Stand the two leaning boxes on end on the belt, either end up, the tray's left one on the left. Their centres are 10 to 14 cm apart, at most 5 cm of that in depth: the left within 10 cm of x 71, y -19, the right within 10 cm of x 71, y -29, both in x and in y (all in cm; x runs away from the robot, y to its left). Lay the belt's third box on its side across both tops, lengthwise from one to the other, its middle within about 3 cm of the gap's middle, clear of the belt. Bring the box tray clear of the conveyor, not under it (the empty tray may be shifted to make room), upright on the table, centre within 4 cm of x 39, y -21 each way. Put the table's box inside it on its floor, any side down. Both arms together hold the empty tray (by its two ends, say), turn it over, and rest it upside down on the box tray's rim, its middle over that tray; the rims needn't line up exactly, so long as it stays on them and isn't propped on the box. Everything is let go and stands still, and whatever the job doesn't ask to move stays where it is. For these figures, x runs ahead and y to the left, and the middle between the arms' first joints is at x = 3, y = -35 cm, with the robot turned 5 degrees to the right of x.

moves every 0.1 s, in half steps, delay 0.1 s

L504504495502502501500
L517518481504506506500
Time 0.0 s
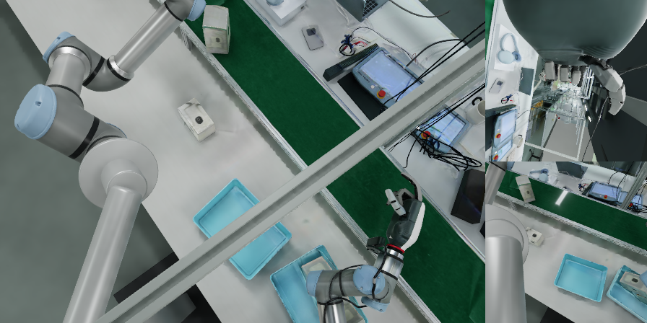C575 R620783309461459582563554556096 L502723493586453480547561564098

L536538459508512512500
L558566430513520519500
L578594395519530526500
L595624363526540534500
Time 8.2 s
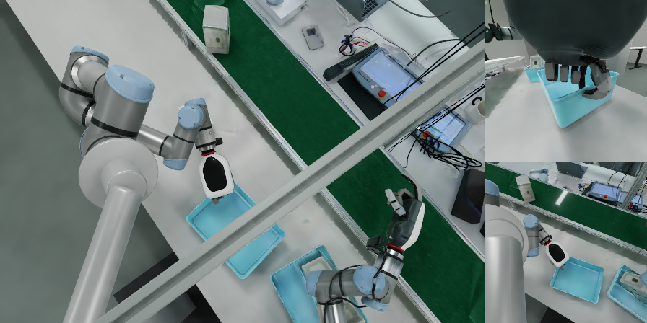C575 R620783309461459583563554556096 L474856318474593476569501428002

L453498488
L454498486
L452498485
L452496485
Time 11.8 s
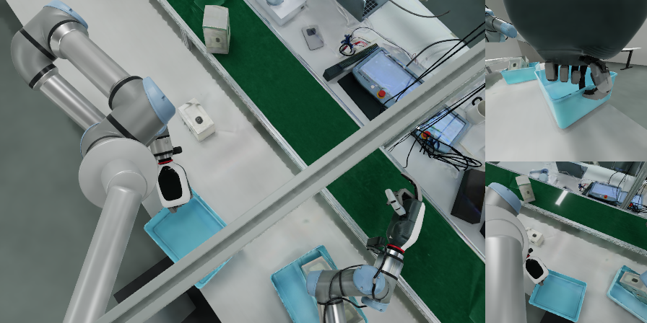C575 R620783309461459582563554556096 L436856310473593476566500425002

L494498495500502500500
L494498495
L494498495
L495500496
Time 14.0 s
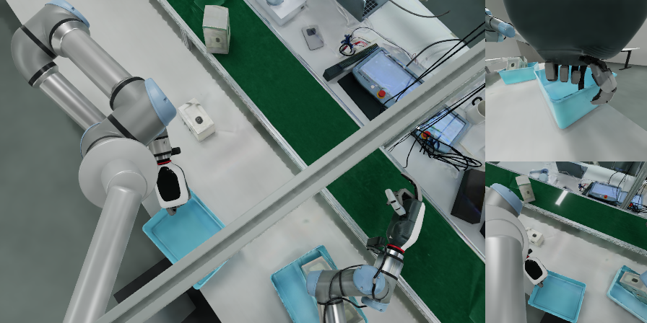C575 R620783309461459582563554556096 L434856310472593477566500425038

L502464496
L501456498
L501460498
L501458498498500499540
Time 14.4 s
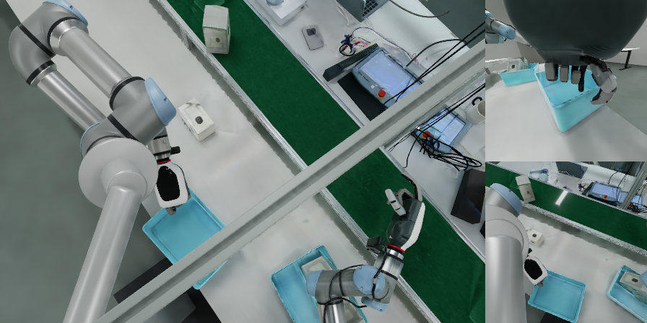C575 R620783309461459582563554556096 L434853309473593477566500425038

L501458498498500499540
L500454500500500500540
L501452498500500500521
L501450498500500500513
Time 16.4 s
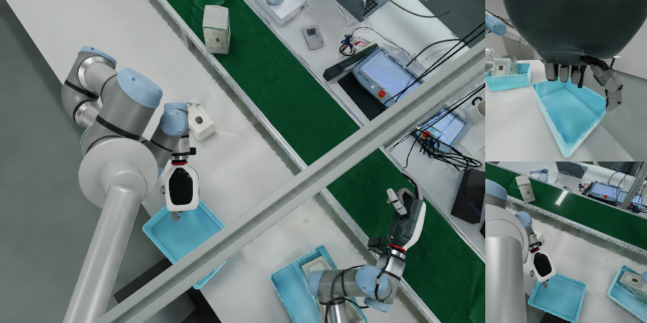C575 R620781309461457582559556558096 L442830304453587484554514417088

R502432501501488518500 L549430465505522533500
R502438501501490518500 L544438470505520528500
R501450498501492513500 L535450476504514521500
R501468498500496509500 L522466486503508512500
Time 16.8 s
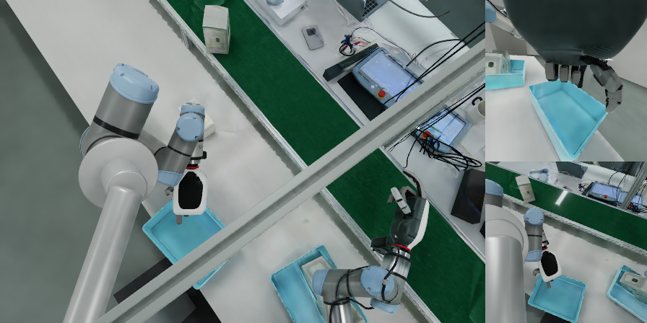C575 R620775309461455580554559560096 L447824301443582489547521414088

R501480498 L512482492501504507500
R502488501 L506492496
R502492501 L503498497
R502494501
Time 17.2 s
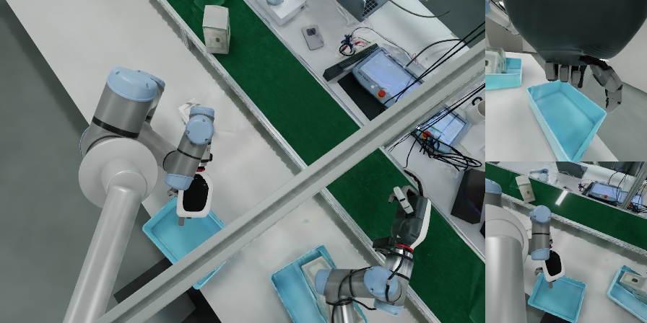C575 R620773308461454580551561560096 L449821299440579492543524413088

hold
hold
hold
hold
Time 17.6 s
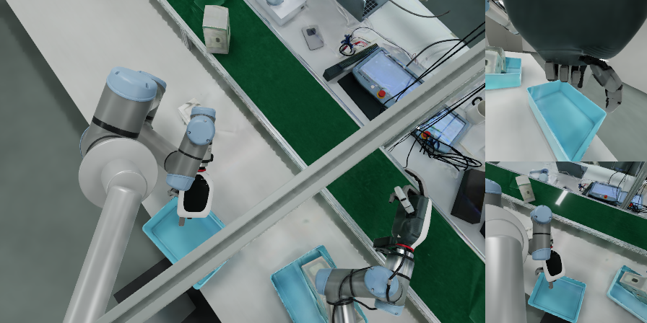C575 R620772309461454580551561561096 L449821299439579492543524413088

hold
hold
hold
R492506499499498502500
R472520498500494509500
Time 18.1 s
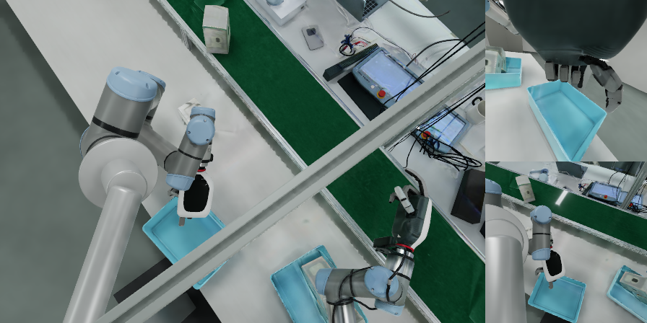C575 R620772309461454579551561561096 L449821299440579491543524413088

R440540497499488522500
R399568491499480537500
R355592485498472554500
R316614474496464568500
R280632462492458582500
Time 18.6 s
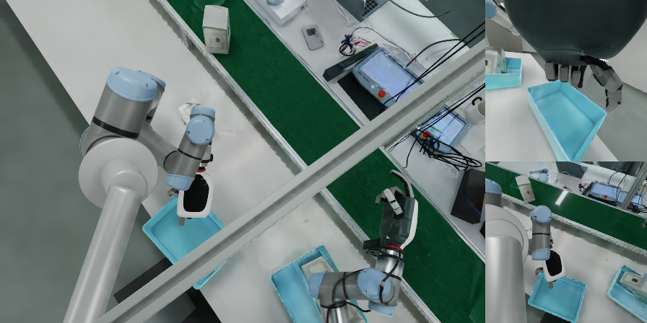C575 R610778308462449577539567564096 L449821299440579491543524413088

R320606467492466567500
R298614452488462576500
R274618437483460587500
R316596445486468570500
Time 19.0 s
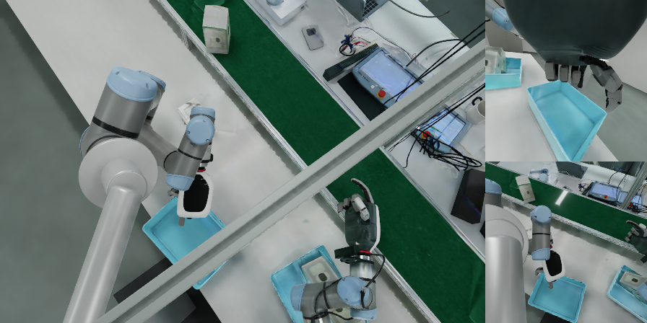C575 R587792304467440573506576565096 L449821299440579491543524413089

R285604427477464584500
R261610407471460594500
R305588421474468576500
R276594399468464586500
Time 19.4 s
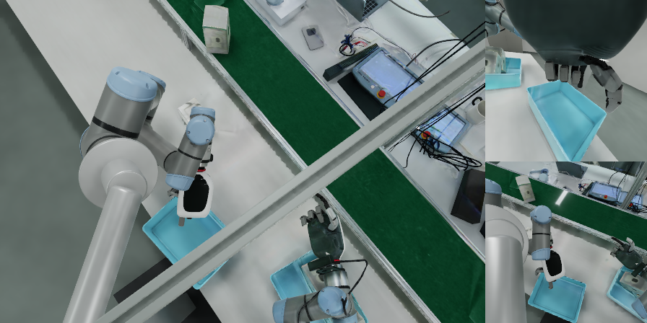C575 R561804296477436574470576557096 L449821299440579492543524413089

R257594377460460594500
R303574396465468577500
R281576373458464584500
R268572353449462589500
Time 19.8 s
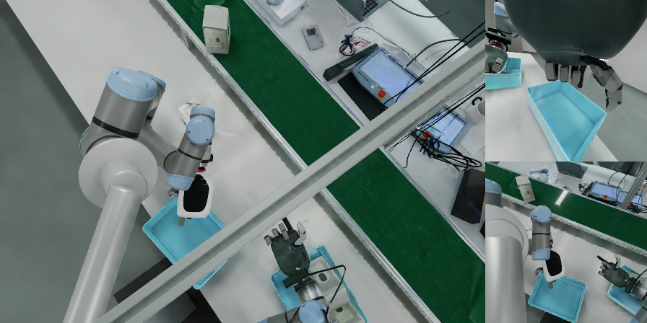C575 R535815283488441580437567540096 L449821299440579492543524413089

R313556378457468571500
R297552358448466575500
R291546342443462577500
R335534370453470560500
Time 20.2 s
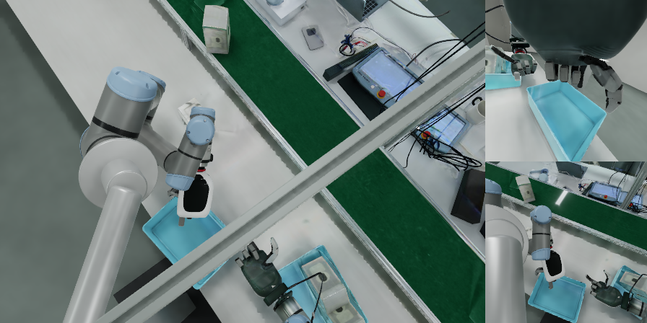C575 R511822268494454588414548519096 L449821299440579492543524413089

R327530354448468562500
R326522345446466561500
R325516333442464561500
R332510332441464559500
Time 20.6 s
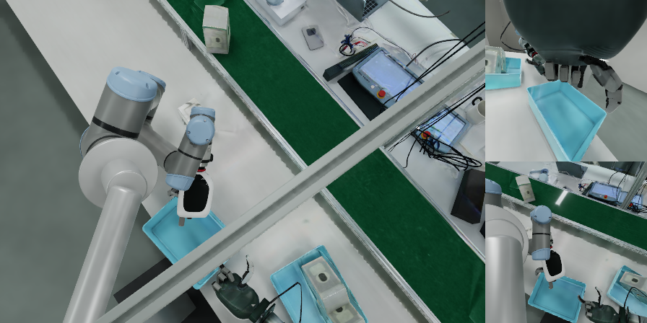C575 R490826251491472595403525498096 L449821299440579492543524413089

R351504343446468550500
R380500367455472541500
R412498399467480529500
R443498432478486519500
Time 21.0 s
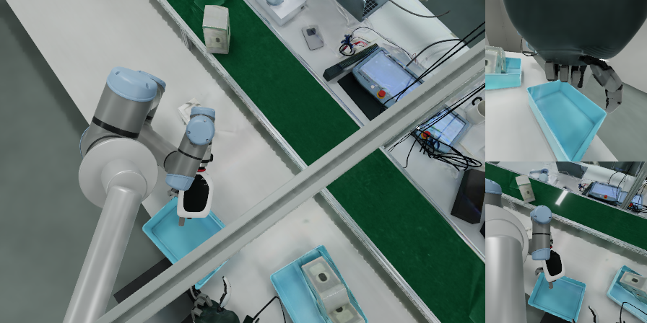C575 R472827233482490598402501482096 L449821299440579492543524413089

R468498459486492511500
R482500477493496506500
R491500487
R495500491
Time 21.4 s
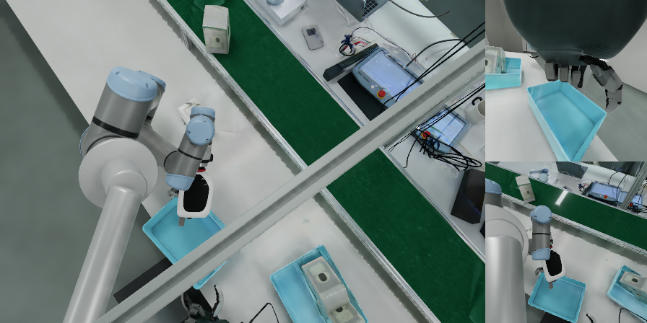C575 R466827227479496598403494478096 L449821299440579492543524413089

R496500494
hold
hold
hold
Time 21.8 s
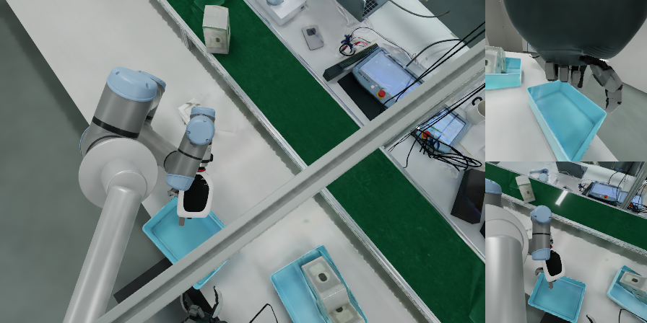C575 R466827226478496598403493478096 L449821299440579492543524413089

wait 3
L516506494500500496500
L563526478499500488500
L630552451497500477500
L708578418499500464500
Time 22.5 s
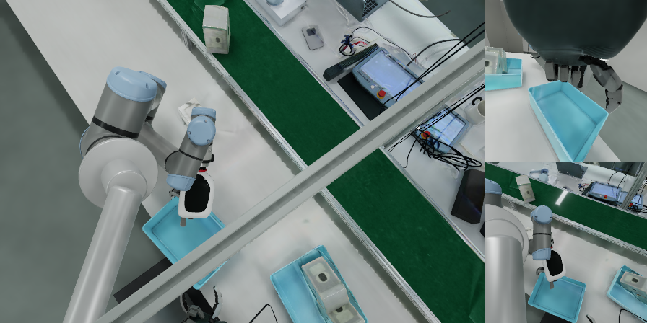C575 R466827226478496598403493478096 L451822299441580491544523413089

L685568426500500467500
L737580398499500458500
L680558421501500468500
L732566394502500457500
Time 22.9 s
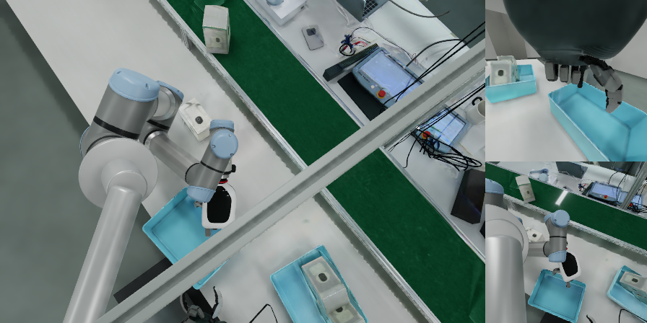C575 R466827226478496598403493478096 L475831290453588491547516413089

L678548416502500466500
L731552387505500456500
L676536411504500467500
L721536385508502458500
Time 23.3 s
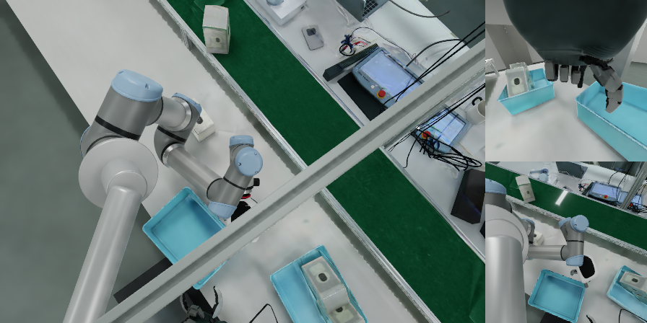C575 R466827226478496598403493478096 L500838278468594492549509413089

L742528368510502454500
L698520392508502462500
L701510386511504461500
L677500395512504464500
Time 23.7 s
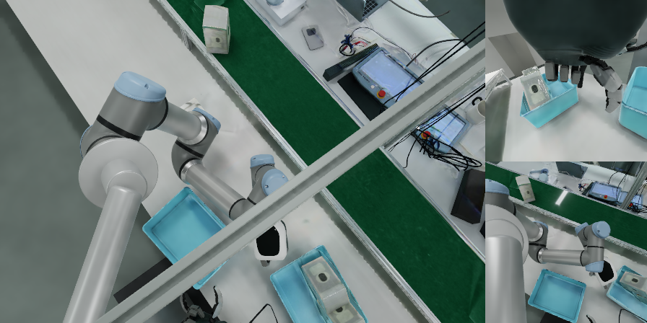C575 R466827226478496598403493478096 L526842265485599495549503413089

L645496412510504469500
L601494436507502479500
L560496459504502486500
L530498476503500493500
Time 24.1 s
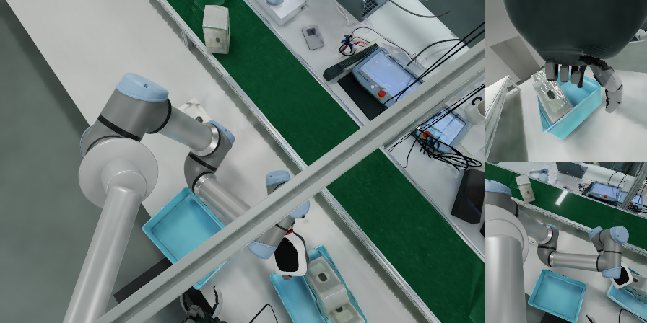C575 R466827226478496598403493478096 L544842255498600499549501413089

L515498487
L506498492
L502498495
L500498496
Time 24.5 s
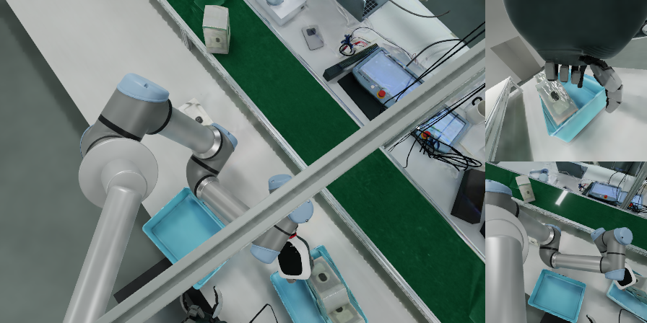C575 R466827226478496598403493478096 L547842253500600500549500413089

hold
hold
hold
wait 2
L503512499500502500482
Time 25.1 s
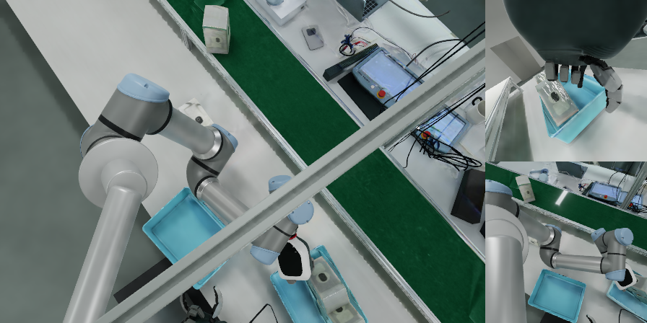C575 R466827226478496598403493478096 L547841252500600501549500413089

L505524498500502500482
L508536497500502500491
L508544497500502500506
L505540498
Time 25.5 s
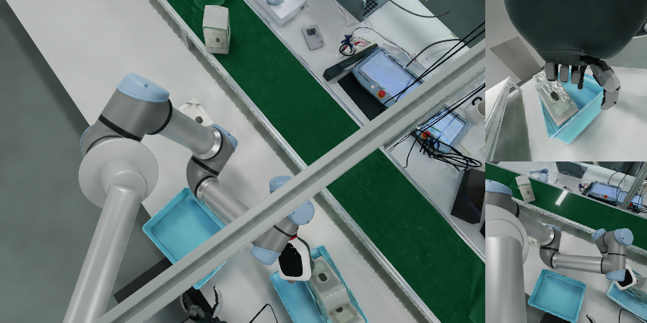C575 R466827226478496598403493478096 L547843252500600500548500412072

L503542499
L502544501
L501546503
L501550503
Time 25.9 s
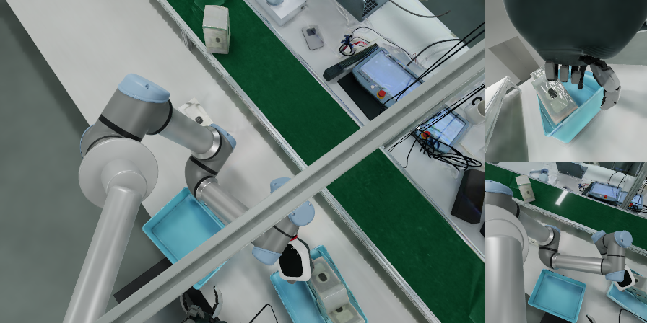C575 R466827226478496598403493478096 L548848252500600500548500412072

L499552502
L499554502
L499548502
L499534502
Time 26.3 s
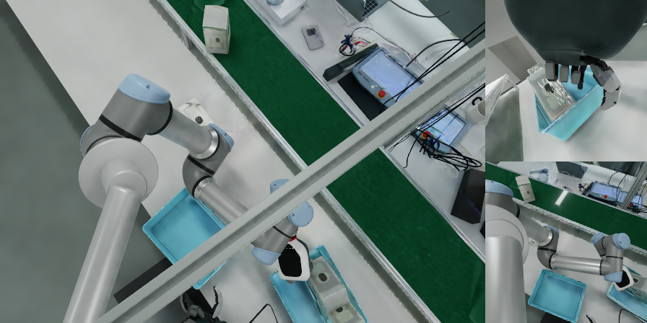C575 R466827226478496598403493478096 L548853252500600500548500412072

L499520502
L499510502
L499506502
L499504502500500500460
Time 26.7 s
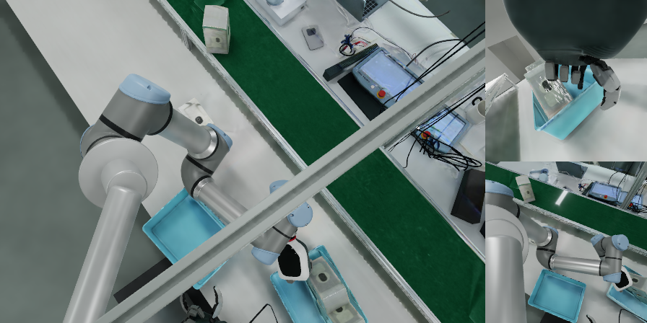C575 R466827226478496598403493478096 L548856251500600500548500412072

L499504502500500500460
L499504502500500500460
L499504502500500500477
L499502502500500500481
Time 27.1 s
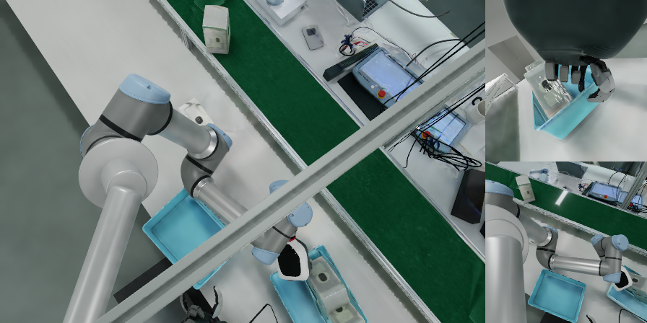C575 R466827226478496598403493478096 L548857252500600500547500412013

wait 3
L500494500
L500488500
L495488511
L492488523
L488488532500498500500
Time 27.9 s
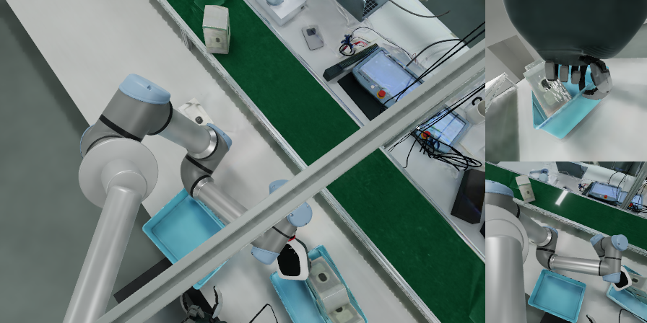C575 R466827226478496598403493478096 L547857252500600500548500412002

L486492540
L485494544
L484496545
L483496547
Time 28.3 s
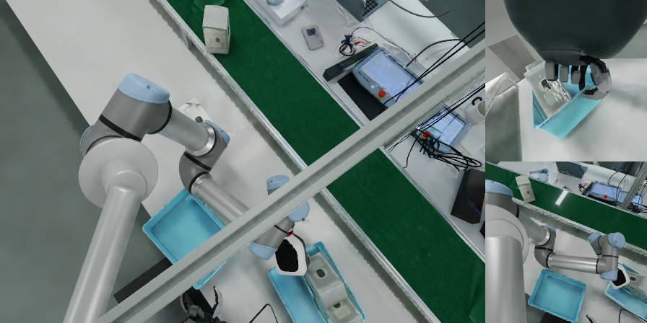C575 R466827226478496598403493478096 L546856256500600501548501412002

L485496544
L484496541
L484496541498498499500
L483496543
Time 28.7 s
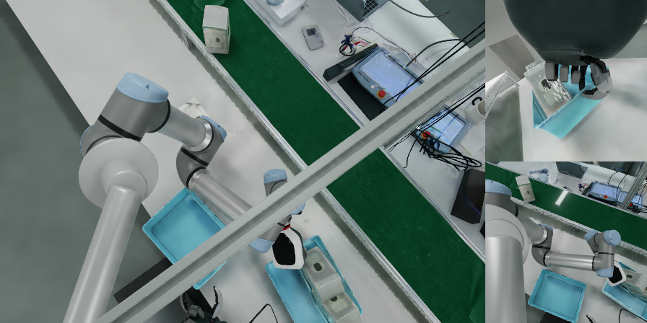C575 R466827226478496598403493478096 L543856262500600501548501412002

L482496545
L484494545
L484494545
L484494545
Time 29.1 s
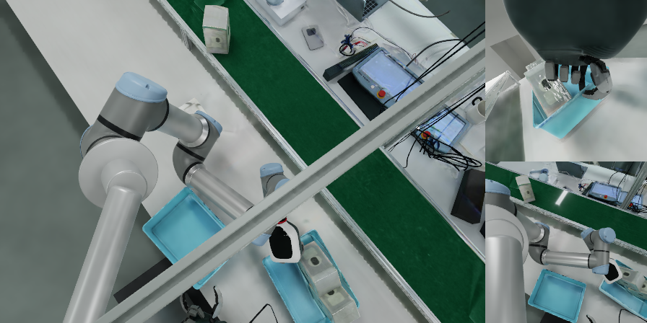C575 R466827226478496598403493478096 L541856267499600500549500413002

L486496542500498500500
L484496541
L483496543
L483496543
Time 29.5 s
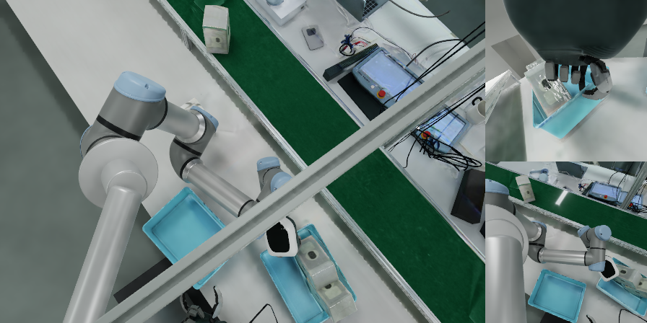C575 R466827226478496598403493478096 L539856272499600500550501413002

L482496545
L482496545499498497500
L482494545
L481494546
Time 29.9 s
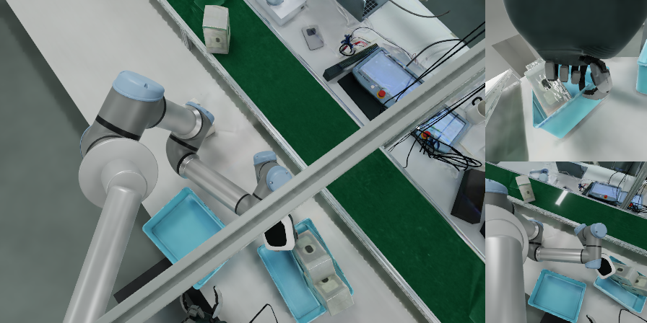C575 R466827226478496598403493478096 L536856277499600500550501413002

L484494541
L484494541
L484496541
L483496543500498500500
